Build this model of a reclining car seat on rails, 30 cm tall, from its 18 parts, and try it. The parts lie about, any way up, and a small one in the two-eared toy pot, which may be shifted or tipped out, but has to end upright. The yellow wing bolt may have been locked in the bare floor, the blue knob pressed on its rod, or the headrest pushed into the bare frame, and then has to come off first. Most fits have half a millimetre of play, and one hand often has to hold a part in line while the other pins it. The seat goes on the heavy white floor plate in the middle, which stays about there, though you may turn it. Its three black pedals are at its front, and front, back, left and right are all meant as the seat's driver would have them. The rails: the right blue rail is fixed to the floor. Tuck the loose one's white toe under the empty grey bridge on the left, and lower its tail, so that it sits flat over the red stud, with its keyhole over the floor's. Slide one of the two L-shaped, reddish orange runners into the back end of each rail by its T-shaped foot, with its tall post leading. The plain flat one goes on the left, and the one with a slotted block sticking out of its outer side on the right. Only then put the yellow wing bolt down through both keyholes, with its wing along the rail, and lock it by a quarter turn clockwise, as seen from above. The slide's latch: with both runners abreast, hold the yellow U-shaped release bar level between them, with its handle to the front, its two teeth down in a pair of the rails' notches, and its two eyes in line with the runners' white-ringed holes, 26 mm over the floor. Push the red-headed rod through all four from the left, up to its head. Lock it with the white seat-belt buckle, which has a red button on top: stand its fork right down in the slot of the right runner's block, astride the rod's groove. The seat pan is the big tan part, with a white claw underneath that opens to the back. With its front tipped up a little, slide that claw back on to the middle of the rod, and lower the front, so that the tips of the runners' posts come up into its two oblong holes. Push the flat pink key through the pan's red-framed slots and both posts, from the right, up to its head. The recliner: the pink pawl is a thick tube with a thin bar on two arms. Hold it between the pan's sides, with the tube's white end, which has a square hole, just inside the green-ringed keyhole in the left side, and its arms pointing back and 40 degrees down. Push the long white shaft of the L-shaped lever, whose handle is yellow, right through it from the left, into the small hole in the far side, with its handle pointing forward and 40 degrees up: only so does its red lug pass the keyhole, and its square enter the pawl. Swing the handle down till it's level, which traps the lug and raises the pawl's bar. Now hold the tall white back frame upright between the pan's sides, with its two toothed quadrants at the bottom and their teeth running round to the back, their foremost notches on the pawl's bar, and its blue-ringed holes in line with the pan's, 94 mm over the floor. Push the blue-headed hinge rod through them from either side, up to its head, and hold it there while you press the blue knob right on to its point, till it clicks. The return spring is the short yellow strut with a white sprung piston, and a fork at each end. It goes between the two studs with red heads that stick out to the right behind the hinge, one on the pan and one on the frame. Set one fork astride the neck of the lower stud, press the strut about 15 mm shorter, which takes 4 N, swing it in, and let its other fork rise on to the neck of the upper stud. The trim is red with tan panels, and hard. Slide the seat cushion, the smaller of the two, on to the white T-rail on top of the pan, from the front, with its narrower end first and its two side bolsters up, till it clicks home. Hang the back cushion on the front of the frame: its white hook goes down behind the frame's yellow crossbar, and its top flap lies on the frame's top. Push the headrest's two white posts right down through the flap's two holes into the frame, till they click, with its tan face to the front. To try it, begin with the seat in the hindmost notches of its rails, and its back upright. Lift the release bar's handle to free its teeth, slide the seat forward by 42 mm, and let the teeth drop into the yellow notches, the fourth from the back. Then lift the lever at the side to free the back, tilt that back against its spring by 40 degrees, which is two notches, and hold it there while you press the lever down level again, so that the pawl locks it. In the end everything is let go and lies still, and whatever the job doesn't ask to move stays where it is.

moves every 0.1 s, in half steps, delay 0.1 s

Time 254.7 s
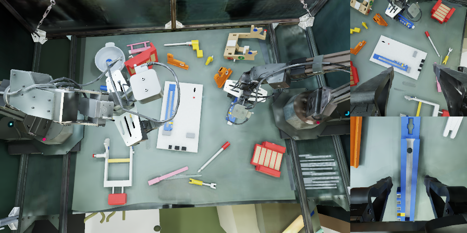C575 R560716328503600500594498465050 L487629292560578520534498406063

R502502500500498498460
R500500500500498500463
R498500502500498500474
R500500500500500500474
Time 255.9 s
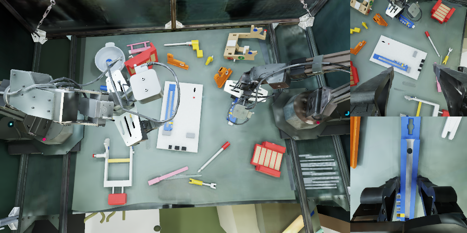C575 R562715328505600500594495466026 L487629292560578520534498406063

R476434504502498502490
R448418505502494504490
R428414503502490504490
R412410500502488504490
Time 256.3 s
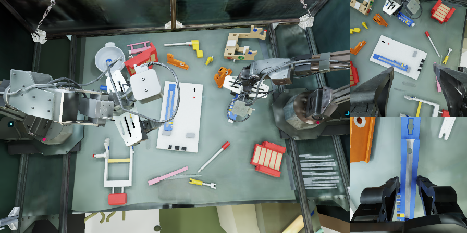C575 R556704329505600500595495468026 L487629292560578520534498406063

R406408498502488504490
R408414492502486502490
R410418490504486502490
R411456486504486502490
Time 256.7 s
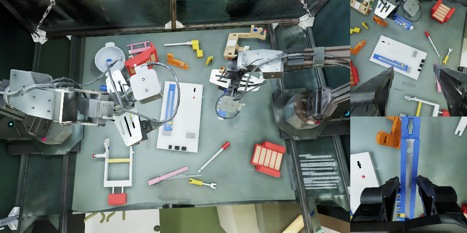C575 R542690329506600502597495475026 L487629292560578520534498406063

R411490484504486504490
R433502488502490504490
R441516488502492504490
R437532486502490504490
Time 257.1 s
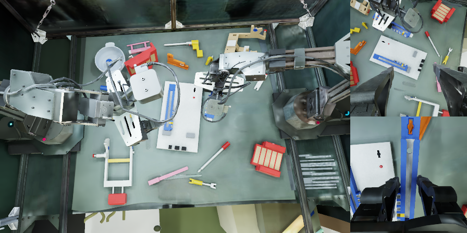C575 R531691327507600504598494481026 L487629292560578520534498406063

R431538484502490506490
R433542480502490506490
R441540480502490506490
R447536483502492506490
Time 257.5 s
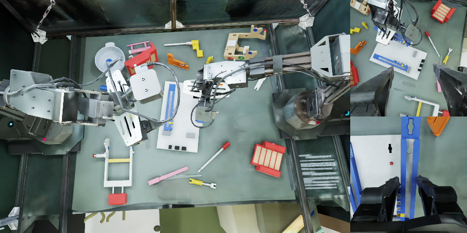C575 R522701324506600505599494486026 L487629292560578520534498406063

R459522487502494506490
R467516490502496506490
R472514492500496506490
R476512493500498506490
